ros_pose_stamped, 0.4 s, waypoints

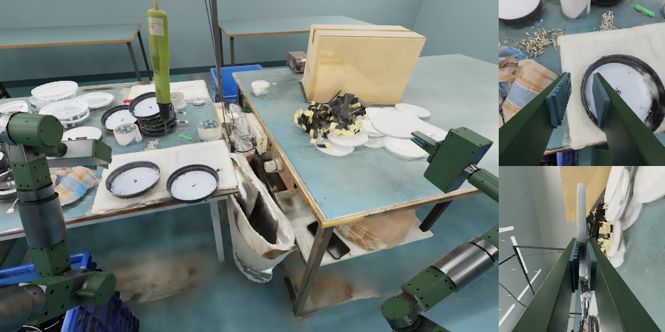R 714 -475 154, 95 31 1, 4 -7 -100, 8. L 651 428 95, 62 3 -78, 9 -100 3, 26. Base. Head 0 40. Camera 135 1 522, 77 0 -64, 1 -100 0
right_pose: {position: {x: 0.7139, y: -0.4751, z: 0.1543}, orientation: {x: -0.585, y: 0.389, z: -0.441, w: 0.559}}
right_gripper: {position: 0.0081}
left_pose: {position: {x: 0.6513, y: 0.4278, z: 0.0950}, orientation: {x: -0.943, y: -0.048, z: -0.328, w: 0.001}}
left_gripper: {position: 0.0258}
base: {forward: 0.0000, left: 0.0000, turn_left: 0.000}
head: {pan: 0.000, tilt: 0.700}

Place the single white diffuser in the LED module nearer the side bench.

right_pose: {position: {x: 0.7457, y: -0.3234, z: 0.1728}, orientation: {x: -0.624, y: 0.328, z: -0.394, w: 0.589}}
right_gripper: {position: 0.0000}
left_pose: {position: {x: 0.6514, y: 0.4279, z: 0.0950}, orientation: {x: -0.943, y: -0.048, z: -0.328, w: 0.001}}
left_gripper: {position: 0.0263}
base: {forward: 0.0000, left: 0.0000, turn_left: 0.001}
